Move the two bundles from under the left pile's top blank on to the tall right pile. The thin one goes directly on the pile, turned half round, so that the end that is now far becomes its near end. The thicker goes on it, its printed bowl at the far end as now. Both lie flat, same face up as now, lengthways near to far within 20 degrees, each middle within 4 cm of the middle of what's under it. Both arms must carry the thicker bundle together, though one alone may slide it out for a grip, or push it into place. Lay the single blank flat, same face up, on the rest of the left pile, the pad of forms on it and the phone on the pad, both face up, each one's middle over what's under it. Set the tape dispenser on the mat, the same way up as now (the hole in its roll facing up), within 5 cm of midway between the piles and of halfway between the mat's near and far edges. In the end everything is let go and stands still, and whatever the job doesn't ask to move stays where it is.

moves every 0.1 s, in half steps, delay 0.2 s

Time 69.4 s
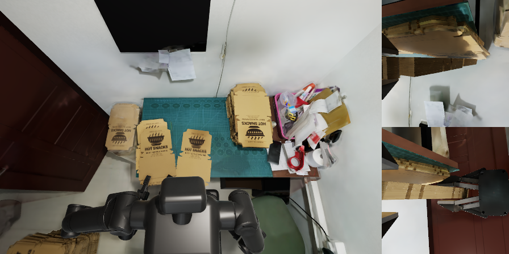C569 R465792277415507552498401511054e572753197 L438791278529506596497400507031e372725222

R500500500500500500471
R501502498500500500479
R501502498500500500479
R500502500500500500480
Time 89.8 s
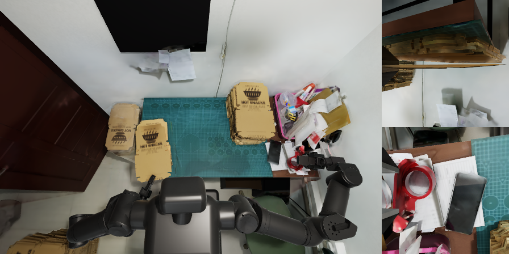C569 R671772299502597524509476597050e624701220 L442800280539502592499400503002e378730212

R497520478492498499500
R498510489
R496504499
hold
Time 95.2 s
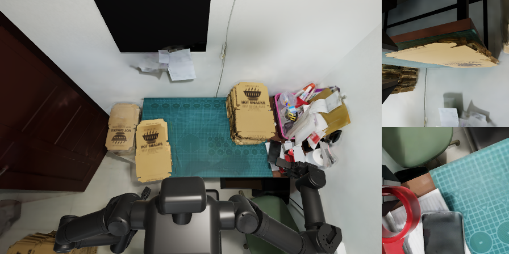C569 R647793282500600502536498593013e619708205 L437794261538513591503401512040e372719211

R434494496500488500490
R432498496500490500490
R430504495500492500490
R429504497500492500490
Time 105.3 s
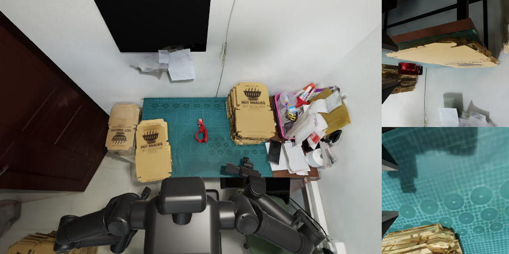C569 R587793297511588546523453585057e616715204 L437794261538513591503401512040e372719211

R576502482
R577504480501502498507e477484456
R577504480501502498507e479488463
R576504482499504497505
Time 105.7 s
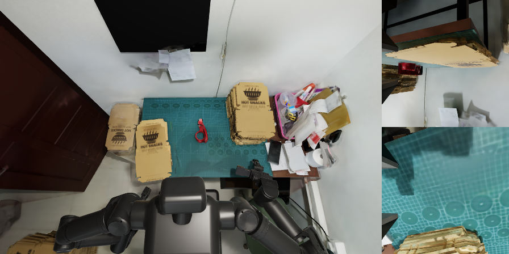C569 R601794293511588546523453585064e612710193 L437794261538513591503401512040e372719211

R574504483499502497507
R574504483501500498506
R574504481
R574504481501502498507
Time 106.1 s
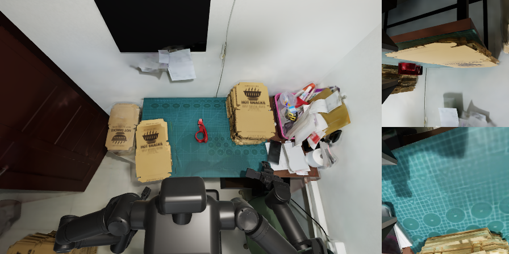C569 R615795289511588545523453585072e609707188 L437794261538513591503401512040e372719211

R574504481501502498506
R570506482
R567514485499502497505
R565522489
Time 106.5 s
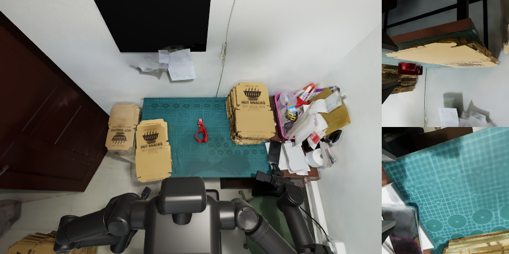C569 R629796286511588546523453585080e609705187 L437794261538513591503401512040e372719211

R542516493
R526524498
R516534501
R516534501
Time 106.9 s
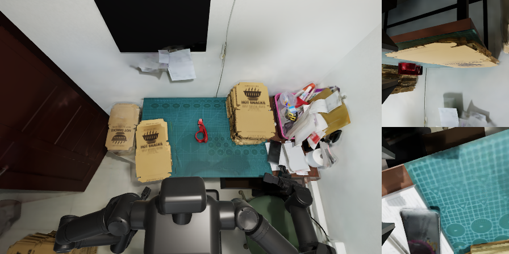C569 R640800283513588545524453585084e610705189 L437794261538513591503401512040e372719211

R510530501
R506524502
R501520503
R501516503
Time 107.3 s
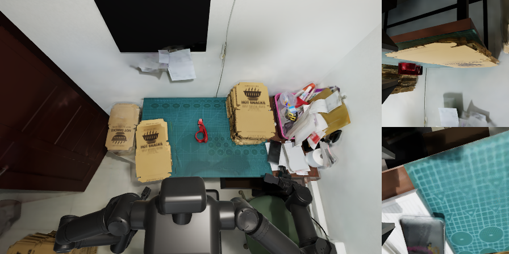C569 R643807283513588545524453585084e612707193 L437794261538513591503401512040e372719211

R501514503
R501512503
R501510503
R501508503
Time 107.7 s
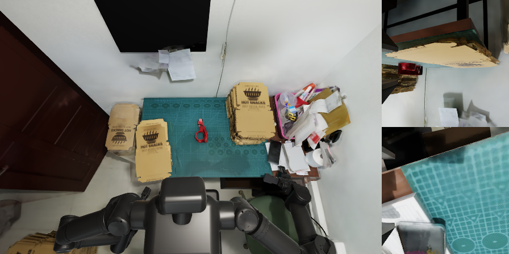C569 R643810283513588545524453585084e613708194 L437794261538513591503401512040e372719211

R499508502
R499508502
R499504502
hold
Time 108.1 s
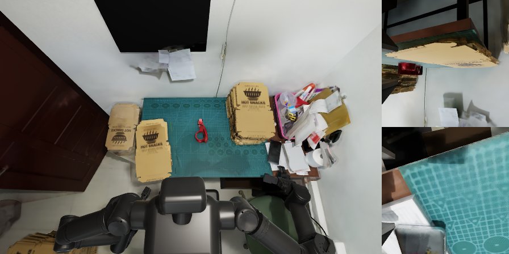C569 R643811283513588545524453585084e613709195 L437794261538513591503401512040e372719211

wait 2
R497504501
R496506501
R497508497
R499508497
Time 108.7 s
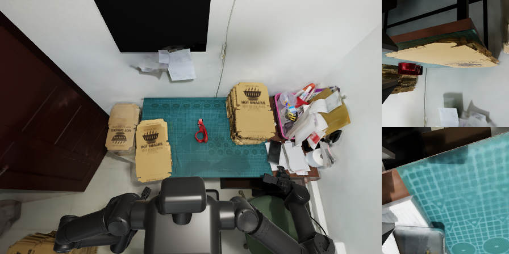C569 R643812284513588545524453585084e613709195 L437794261538513591503401512040e372719211

R501508498
R502508501
R502508501
R502508501
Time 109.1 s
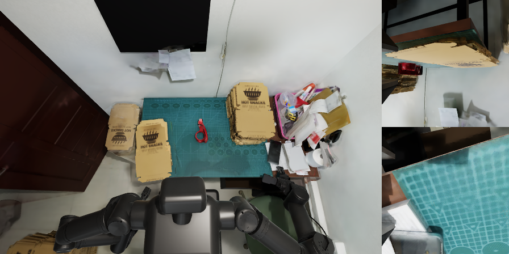C569 R642814283512588545524453585084e613710196 L437794261538513591503401512040e372719211

R503508499
R503508499
R500508500
R500500500
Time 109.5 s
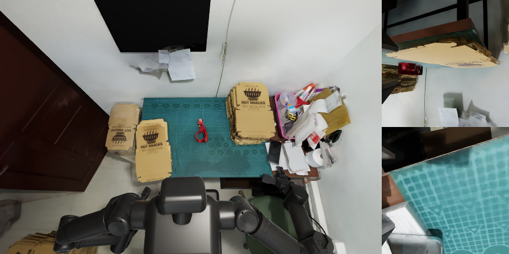C569 R643815284513588545524453585085e614710197 L437794261538513591503401512040e372719211

R500500500
hold
hold
R499508496
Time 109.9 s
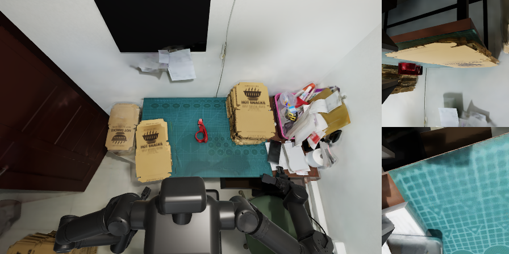C569 R643815284513588545524453585086e614711197 L437794261538513591503401512040e372719211

R501516492
R502516469
R503516448
R506514422
R506514407496504501500
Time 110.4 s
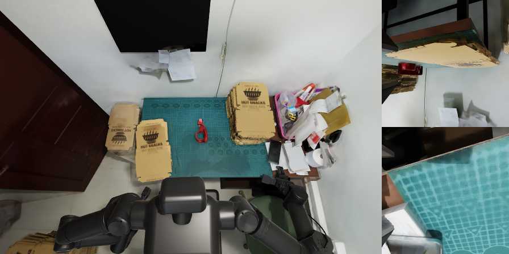C569 R643816282512587548522450584088e613710195 L437794261538513591503401512040e372719211

R507514424494504500500
R507514424493502502500
R507512418493502502507
R507512424492504499500
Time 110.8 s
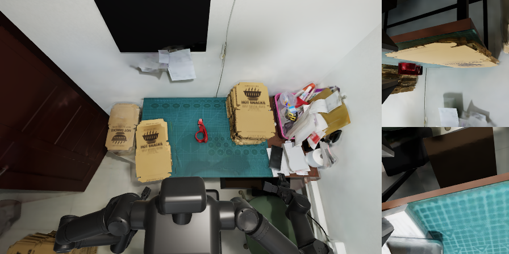C569 R643816272512586549523450583088e610708190 L437794261538513591503401512040e372719211

R506512439492502499500
R504510446494502500500
R503502461503502499500
R503494478510502497500
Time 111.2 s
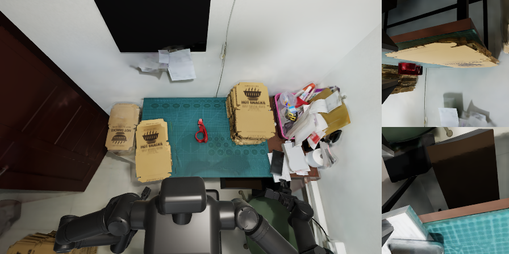C569 R644816262513587548523450584089e608706186 L437794261538513591503401512040e372719211

R503486499522502493490
R503480516533500490495
R502482520535500491492
R504484520535502491495
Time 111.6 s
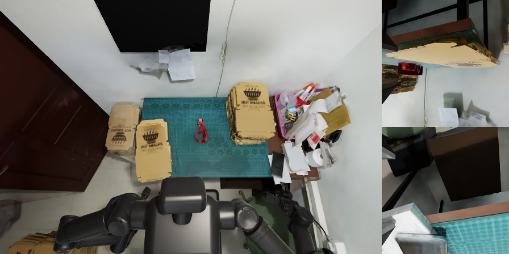C569 R645814261516579559521439576082e605706183 L437794261538513591503401512040e372719211

R501492511518502496500
hold
hold
hold
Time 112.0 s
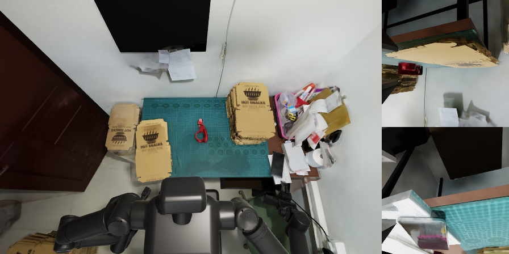C569 R645812264520567572519426564076e601710180 L437794261538513591503401512040e372719211

hold
R502496507514498496493
R504494512528498493493
R504500506530498491489
R504500508530498493492
R503498510530498493489
